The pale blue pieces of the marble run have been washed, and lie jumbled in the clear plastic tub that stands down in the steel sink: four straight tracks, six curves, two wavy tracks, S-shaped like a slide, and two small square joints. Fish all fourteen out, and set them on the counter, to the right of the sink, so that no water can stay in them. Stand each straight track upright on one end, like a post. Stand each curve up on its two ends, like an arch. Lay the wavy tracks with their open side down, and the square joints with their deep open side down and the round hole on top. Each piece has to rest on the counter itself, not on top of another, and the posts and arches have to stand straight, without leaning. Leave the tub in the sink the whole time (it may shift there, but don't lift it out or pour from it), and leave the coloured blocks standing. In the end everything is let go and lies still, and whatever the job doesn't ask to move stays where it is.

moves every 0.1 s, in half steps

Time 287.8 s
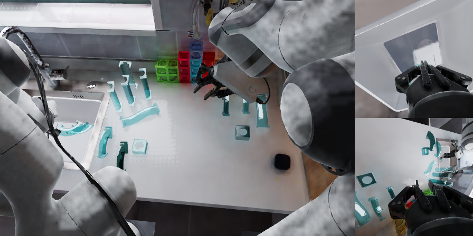C558 R504688391442581499422444529038e551565296 L357752391498599514410492542007e397596332

R445518511501508498500 L555396453512470505492
R445518511501508498500 L557394453507472502492
R445518511501510498500 L560392454504474499492
R460514511503508497500 L550410463502480499492
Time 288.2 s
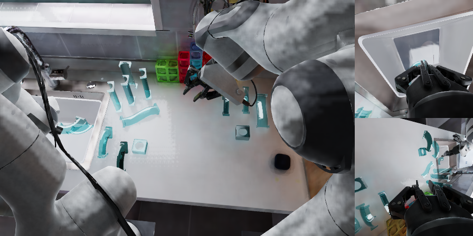C558 R496690391441581499423444530038e549566298 L363740386495599517405491529007e404585327

R458514512503508497500 L558414463496484493492
R456514512504508499500 L566416463488486487492
R449514512502510499500 L572412461483488482492
R461514511501508498500 L554426470488490487492
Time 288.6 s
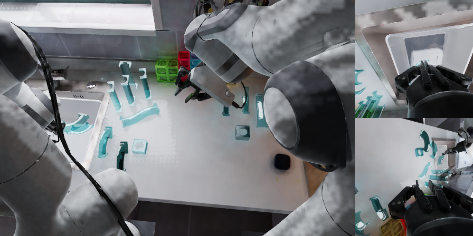C558 R489691391440580499423444531038e547567300 L372731383502599511403499523007e413577321

R453516511501508498500 L558426469483494482492
R443516512501510498500 L563430466475498476492
R449516512504510499500 L552442469478500479492
R445516511503508497500 L551436475475500478492
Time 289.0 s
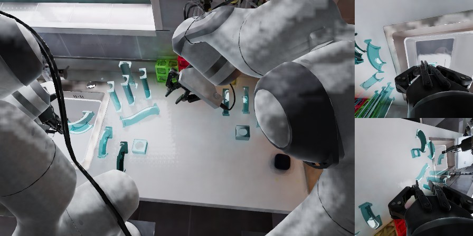C558 R481692391440580500424443532038e544568302 L381723378514599500403514520007e419571316

R443518512501508498500 L556432476472502475492
R456514512501508498500 L545444481476502480492
R460514513502508499500 L541438484478502479492
R464514514502510499500 L544432479479502477492
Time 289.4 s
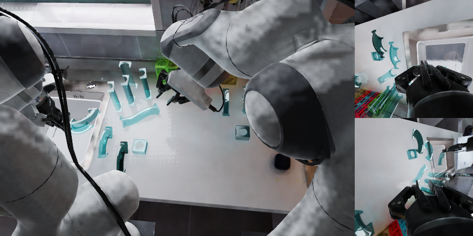C558 R474694391440580499425443533038e541569304 L390715375528595487406530517007e421569313

R468512513503510497500 L544434477479504477492
R472512512503508497500 L542424478485502477492
R474510509503508497500 L542418480492500477492
R476508511503508497500 L546412479495498476492
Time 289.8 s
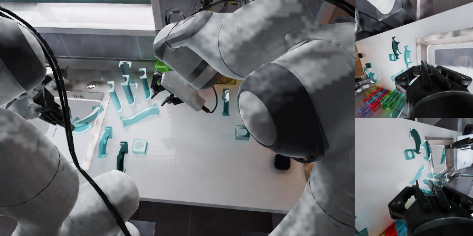C558 R469695391440580500425443533038e540570305 L397705371540589478411543515007e423568310

R484508511503508497500 L535428484499498482492
R484508511503508497500 L547446491496490485492
R482508509502508499500 L563464497491482484492
R480508510502508499500 L582486502483474484492
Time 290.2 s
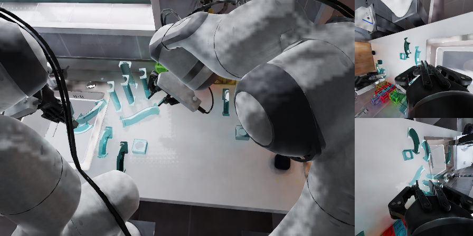C558 R466695391439579500425443534038e539571306 L404697369550584477415552507007e425567307

R480510510503508497500 L593500507477470486492
R482510509503508497500 L597516512474468489492
R482508509503508497500 L598528516470466490492
R482508509503508497500 L595536519468466490492
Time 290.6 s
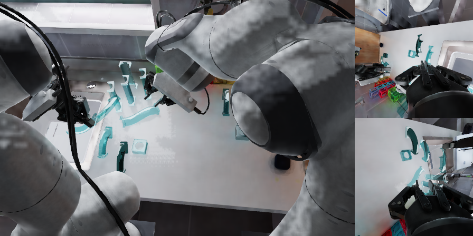C558 R463696391439579500425443534038e538571307 L419698371559577476419558486007e426567310

R482508511503508497500 L591540520466468491492
R488506510503508497500 L589542521466470491492
R493506510504506499500 L589540521464470491492
R498506509504506499500 L581536523467472493492
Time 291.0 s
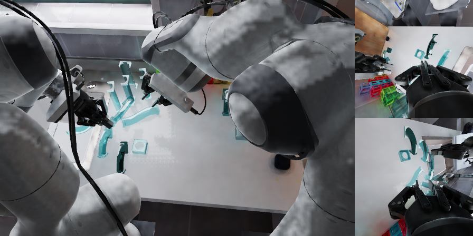C558 R462696391439579500426443535038e537572307 L433704372567569473426557464007e425570316

R500504508504506499500 L575530525469476494492
R502504508503506497500 L548520522481484497492
R502504508503506497500 L539516522485486498492
R502504506 L535512521485486498492
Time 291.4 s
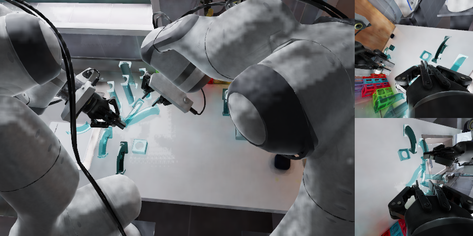C558 R461696392440580502426443535038e537572307 L441706373571564471431554451007e424572320

R501504502 L526508520489490499492
L526500518494494500492
L523492516496496499492
L523486514
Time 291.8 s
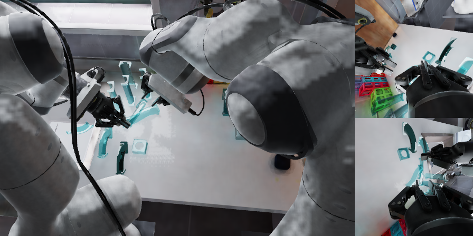C558 R461697393440580503426443536038e536572308 L445707374572563470433552446007e425573322

L518486514
L515484510
L513482509
L513478509
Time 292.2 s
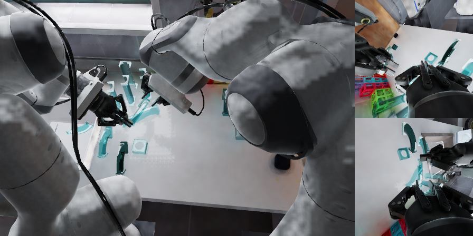C558 R461697393440580503426443536038e536572308 L447706375573562470434552446007e425573322

L515474508
L512474507
L510480506
L507484504
